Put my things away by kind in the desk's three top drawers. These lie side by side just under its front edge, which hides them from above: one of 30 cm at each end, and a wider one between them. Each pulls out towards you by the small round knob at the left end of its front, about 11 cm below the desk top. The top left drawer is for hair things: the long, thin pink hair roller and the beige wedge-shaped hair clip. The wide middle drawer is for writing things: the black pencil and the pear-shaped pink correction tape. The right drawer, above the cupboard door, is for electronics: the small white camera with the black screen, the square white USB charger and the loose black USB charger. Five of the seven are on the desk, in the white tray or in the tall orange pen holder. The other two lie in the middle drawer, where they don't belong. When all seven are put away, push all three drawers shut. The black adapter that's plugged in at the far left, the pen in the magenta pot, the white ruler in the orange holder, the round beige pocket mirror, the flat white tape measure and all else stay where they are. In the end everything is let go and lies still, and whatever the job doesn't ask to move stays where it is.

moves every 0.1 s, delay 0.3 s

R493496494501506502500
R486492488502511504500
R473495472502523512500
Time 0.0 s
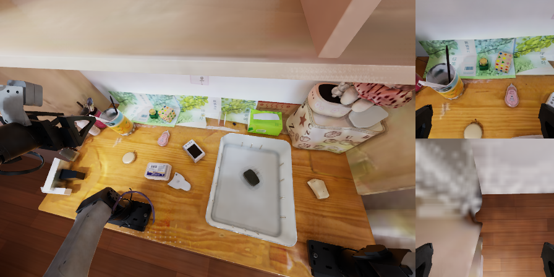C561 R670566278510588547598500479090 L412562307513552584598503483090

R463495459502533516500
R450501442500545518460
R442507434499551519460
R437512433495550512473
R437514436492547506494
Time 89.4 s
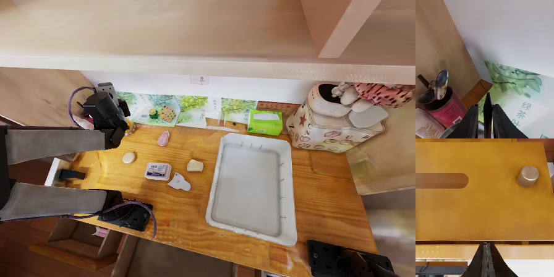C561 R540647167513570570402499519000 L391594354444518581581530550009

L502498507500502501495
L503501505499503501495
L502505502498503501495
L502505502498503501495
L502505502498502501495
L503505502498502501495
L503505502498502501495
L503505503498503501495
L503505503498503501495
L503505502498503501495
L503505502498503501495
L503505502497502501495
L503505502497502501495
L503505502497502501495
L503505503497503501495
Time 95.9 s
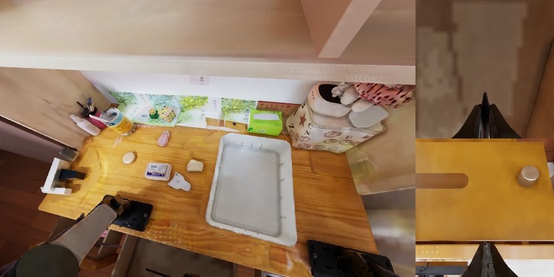C561 R540647167513570570402499519000 L479657201496600500482499402006

L489528502502501505495
L489520502502501505495
L489517503502500506495
L489512504502500506495
L489509504502500506495
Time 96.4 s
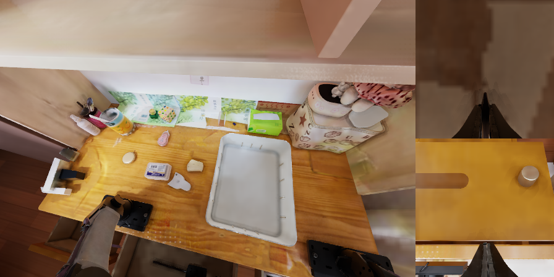C561 R540647167513570570402499519000 L477674202494600501482500402006

L487506505503501506495
L484506506503501507495
L484506507503501507495
L485506507503500507495
L484506507503501507495
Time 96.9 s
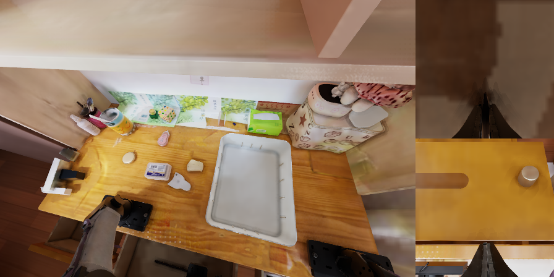C561 R540647167513570570402499519000 L478677201494600501482500402006

L484506507503501507495
L484506507503501507495
L484506507503501507495
L484506507503501507495
L486505507503500507495
L489503506503500505495
L493501504502500503495
L496499501
L497499501
L497499501
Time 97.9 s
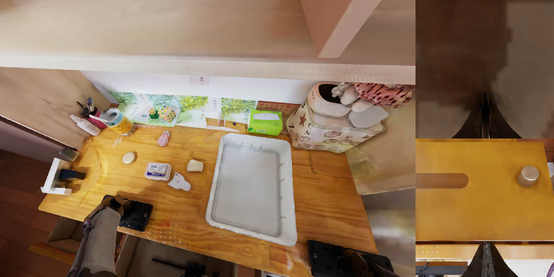C561 R540647167513570570402499519000 L475679203490599502482501402006

L497499501
L497499501
L497499501
L497499501
L498499500
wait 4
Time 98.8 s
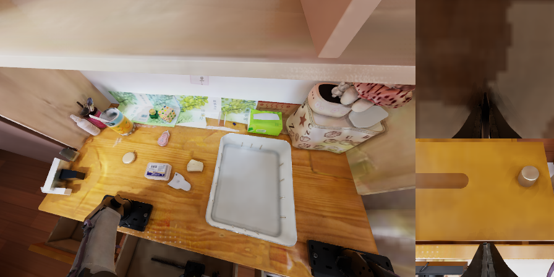C561 R540647167513570570402499519000 L474678203489599503482501402006

L500499499500500500518
L500499499500500500518
L501499499500500500514
hold
hold
hold
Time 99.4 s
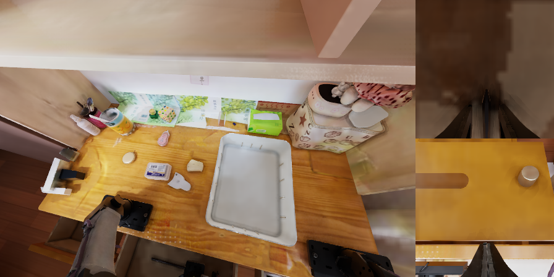C561 R540647167513570570402499519000 L473678203488599504482502402022

L499487501500500501500
L497474503501500502500
L493458507505496502500
L493444509507493501500
L488427509511479499500
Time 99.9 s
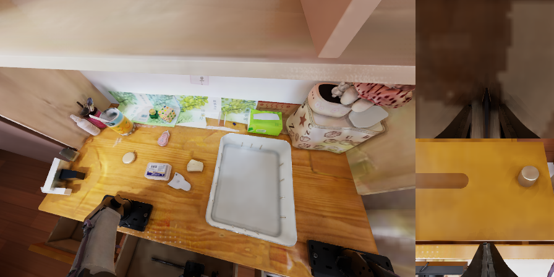C561 R540647167513570570402499519000 L473678204487599505482502402022

L481417511516467497500
L475421518518455499540
L473428524518447501540
L470441539518444504540
L468448549518443507521
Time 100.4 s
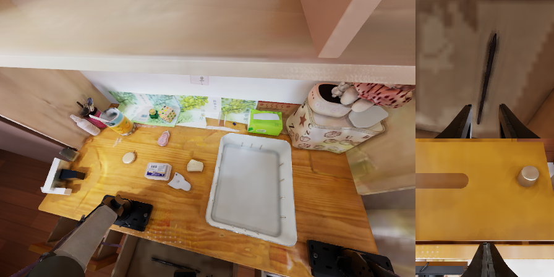C561 R540647167513570570402499519000 L469656204485598510502510401031

L468452564517447509513
L466455575517451511500
L468461583513462513500
L470466587509471514500
L473473587504482513500
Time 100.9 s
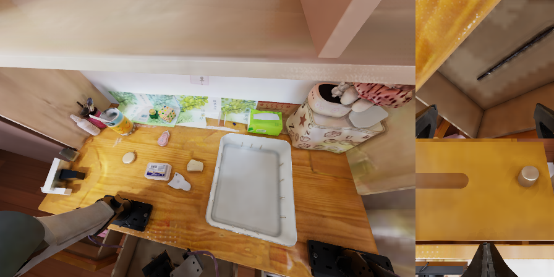C561 R540647167513570570402499519000 L460634218473595514559527424082

L475477587501490510500
L476480584499496506500
L477482581498500502500
L483483582500502495500
L489484583502503490500
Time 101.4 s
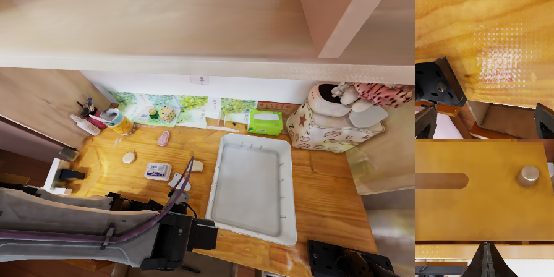C561 R540647167513570570402499519000 L453623250458591503582540458082

L490484587506503485500
L494484591509503481500
L493483597513504477500
L492482600517504475500
L490487598519505476500
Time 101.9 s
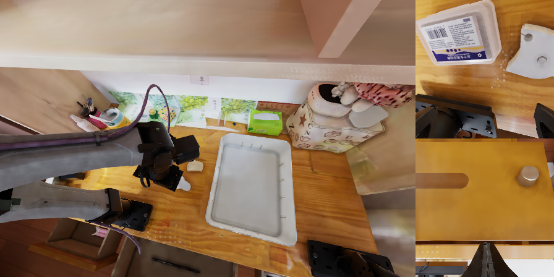C561 R540647167513570570402499519000 L447619282467594496591530470082

L490493593519506477500
L492503575515506482500
L493512560512505486500
L495516535507504492500
L495514518504502495500
